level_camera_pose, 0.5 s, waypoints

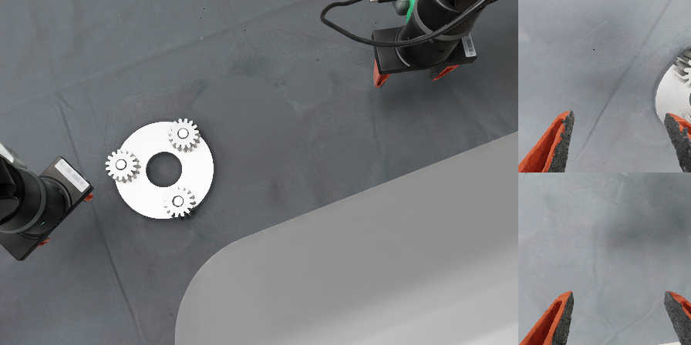R 184 657 241, 1 100 -7, 99 0 12, 63. L -232 669 67, 0 100 0, 68 0 74, 64. Camera 770, 0 98 18, 100 0 0
R546664310501600493599500512063 L442667267500600500568500574064

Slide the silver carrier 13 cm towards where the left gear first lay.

done
